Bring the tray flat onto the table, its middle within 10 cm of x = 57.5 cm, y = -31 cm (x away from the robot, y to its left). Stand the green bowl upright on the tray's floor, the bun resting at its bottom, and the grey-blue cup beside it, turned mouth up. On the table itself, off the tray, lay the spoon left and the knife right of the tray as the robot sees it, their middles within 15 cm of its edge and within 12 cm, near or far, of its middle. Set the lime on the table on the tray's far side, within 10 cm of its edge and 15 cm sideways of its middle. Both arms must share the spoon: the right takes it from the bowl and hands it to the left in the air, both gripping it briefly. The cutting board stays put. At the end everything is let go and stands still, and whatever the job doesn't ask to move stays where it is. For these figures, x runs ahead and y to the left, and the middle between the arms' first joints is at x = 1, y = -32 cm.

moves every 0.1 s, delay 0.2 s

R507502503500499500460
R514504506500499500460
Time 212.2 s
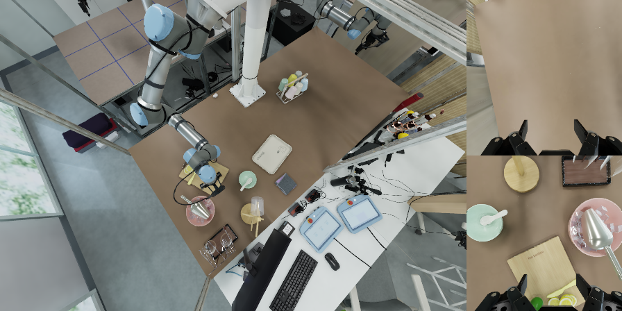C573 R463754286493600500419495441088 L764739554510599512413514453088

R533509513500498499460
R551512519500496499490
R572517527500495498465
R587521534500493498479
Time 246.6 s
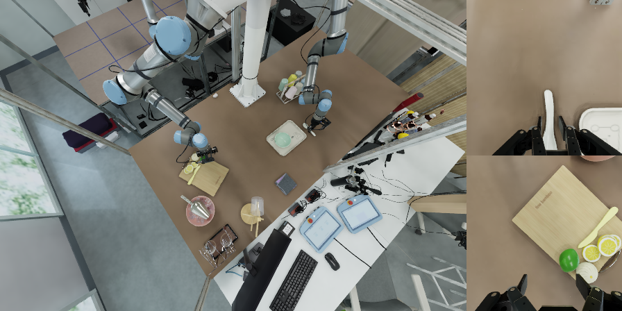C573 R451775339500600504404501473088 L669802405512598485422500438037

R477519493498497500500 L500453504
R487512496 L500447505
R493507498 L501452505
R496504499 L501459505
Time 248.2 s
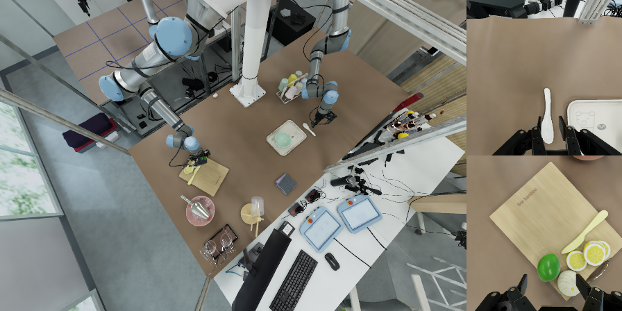C573 R439782335500600500405500468088 L667783406512598486422500438037

hold
R501503501
R501506501
R502515501
R501523501
R502529500
R502534500
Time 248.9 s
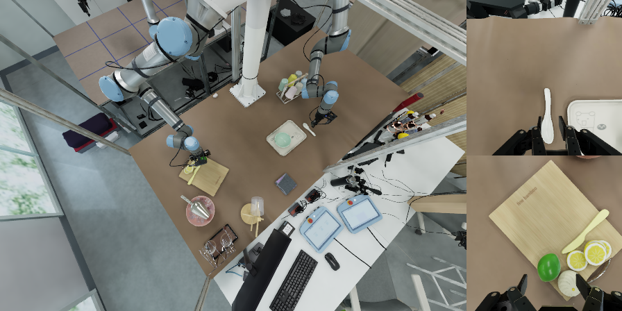C573 R439784336500600500405500468088 L667783406512598486422500438037

R502532500
R501530500
R501523500
R501517500
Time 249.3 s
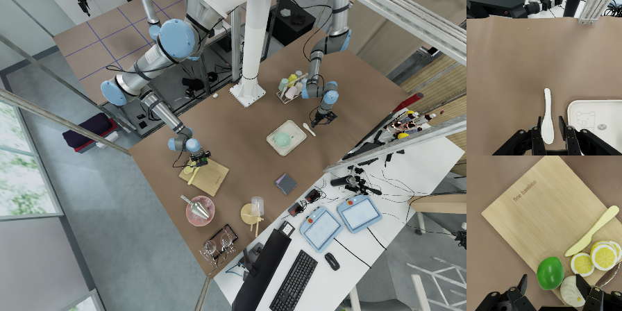C573 R439791336500600500405500468088 L668783406512598486422500438037

R501511500500500500460
R501507500500500500460
R501504500500500500460
R501503499
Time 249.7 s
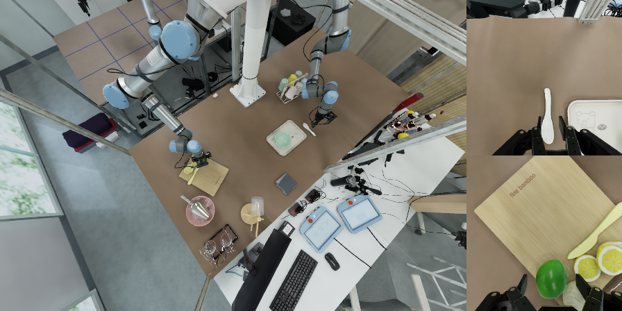C573 R439795336500600500405500468088 L667783406512598486422500438037

R501502499500500500460
R501501499500500500460
R501496500500500500460
R500490500500500500460
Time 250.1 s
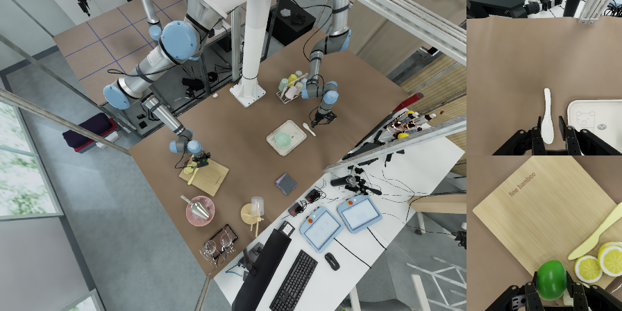C573 R439796336500600500405500468051 L667783406512598486422500438037

R500482500500500500460
R500476500500500500460
R498474501
R498475501
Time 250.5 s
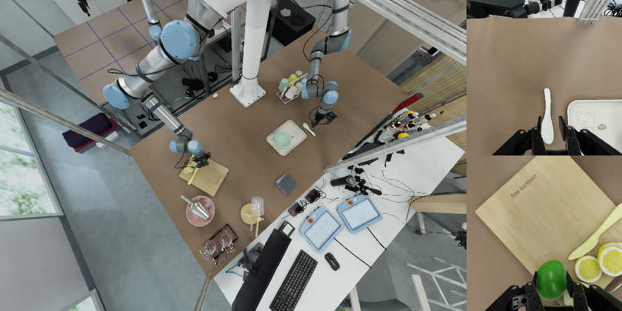C573 R440794335500600500405500468051 L667783406512598486422500438037

R498481501
R499487501
R499492501
R499495501
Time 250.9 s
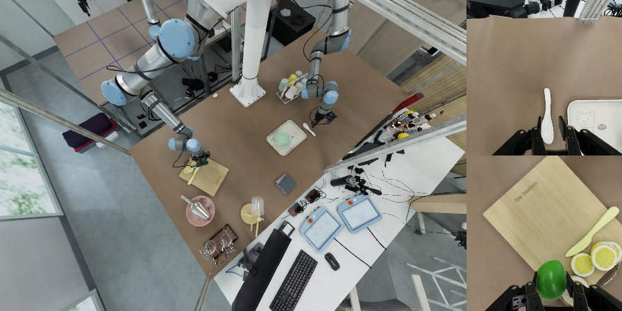C573 R439789335500600500405500468051 L667783406512598486422500438037

R499497500
R499498500
hold
hold
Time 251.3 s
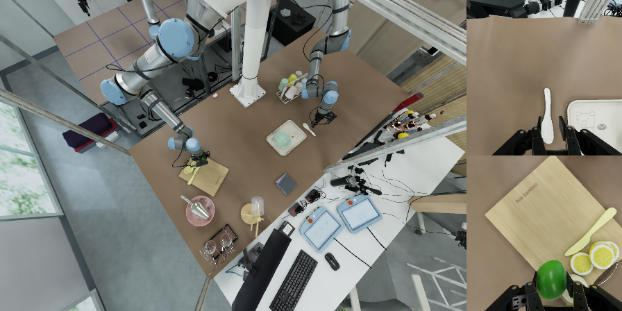C573 R439788336500600500405500468051 L667783406512598486422500438037

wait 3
R507500501
R514500502
R534499503
R552498505500500499490
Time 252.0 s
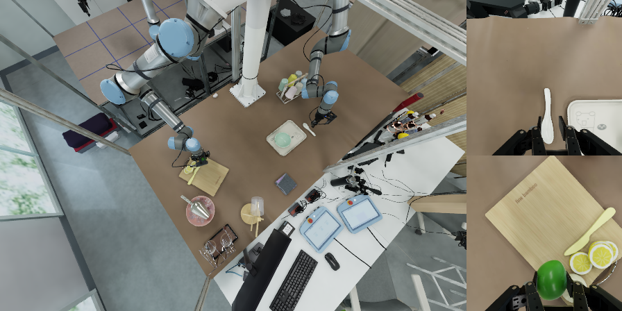C573 R439787336500600500405500468051 L667783406512598486422500438037

R575496506499499498490
R591495508
R604494509
R611494510499498498490
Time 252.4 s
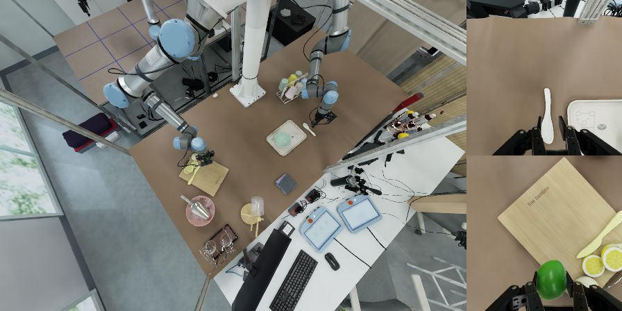C573 R450787337500600500405500468051 L667783406512598486422500438037

R614493511
R616493511499498497490
R616493512499498497490
R617493512499499497490
